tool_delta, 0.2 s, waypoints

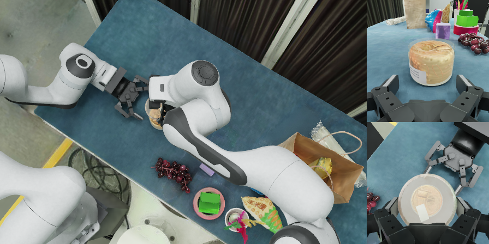R -72 1224 320, -38 93 -1, -2 0 100, 81. L -117 1354 353, 81 30 -51, -53 1 -85, 85. Camera 1377, 0 98 22, 100 0 0

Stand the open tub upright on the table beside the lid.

R510508508500501500484 L510490430498500498501
